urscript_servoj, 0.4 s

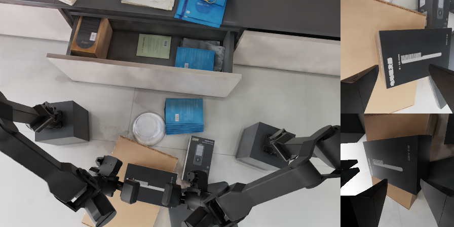R joints 55 100 55 -16 24 132, -202 -67 213, 2 60 -80, -13 -79 -59, 49. L joints -54 99 58 -32 -19 -120, -185 101 205, 7 -42 -90, -14 -90 41, 76. Camera -114 -33 970, 23 2 -97, 11 -99 1
servoj([0.9594, 1.7399, 0.9533, -0.2845, 0.4126, 2.3109]) # right
rq_move(109) # right
servoj([-0.9470, 1.7228, 1.0036, -0.5524, -0.3393, -2.0917]) # left
rq_move(30) # left

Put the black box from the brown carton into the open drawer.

servoj([0.9498, 1.7486, 0.9307, -0.2494, 0.3993, 2.2987]) # right
rq_move(105) # right
servoj([-0.9498, 1.7528, 0.9935, -0.5098, -0.3379, -2.0981]) # left
rq_move(26) # left
